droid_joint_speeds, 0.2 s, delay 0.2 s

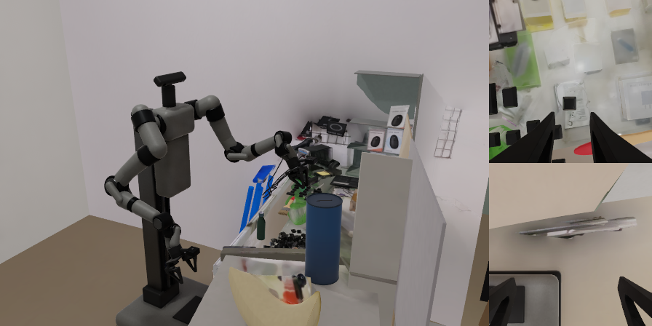R joints 47 30 14 -130 18 49 -3, 315 -283 -206, 49 1 -87, 1 -100 -1, 89. L joints -15 10 3 -109 34 89 19, 601 214 73, 52 -3 -85, -6 -100 -1, 30. Torso joints 640. Base. Camera 1270 -1451 825, -48 81 -34, 86 51 0

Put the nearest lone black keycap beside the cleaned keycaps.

[-0.01, -0.01, 0.00, 0.00, -0.01, -0.01, 0.00, 0.00, 0.00, 0.00, 0.00, 0.01, 0.00, 0.01, 0.01, 0.66, 0.002, 0.000, 0.000, 0.00]
